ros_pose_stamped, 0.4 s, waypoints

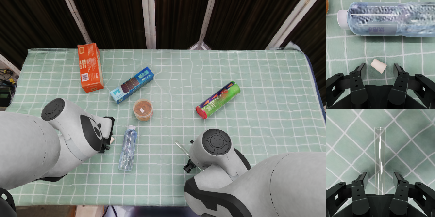R 339 -127 24, 0 0 -100, -74 68 0, 48. L 401 223 23, -1 -21 -98, -100 5 0, 52. Camera 226 5 835, 37 0 -93, 5 -100 2
right_pose: {position: {x: 0.3395, y: -0.1273, z: 0.0237}, orientation: {x: 0.402, y: -0.916, z: 0.000, w: 0.001}}
right_gripper: {position: 0.0477}
left_pose: {position: {x: 0.4013, y: 0.2228, z: 0.0233}, orientation: {x: 0.686, y: -0.720, z: 0.070, w: 0.076}}
left_gripper: {position: 0.0518}

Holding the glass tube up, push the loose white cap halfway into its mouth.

right_pose: {position: {x: 0.3392, y: -0.1274, z: 0.0235}, orientation: {x: 0.402, y: -0.916, z: 0.000, w: 0.002}}
right_gripper: {position: 0.0480}
left_pose: {position: {x: 0.4005, y: 0.2223, z: 0.0236}, orientation: {x: 0.714, y: -0.693, z: 0.066, w: 0.068}}
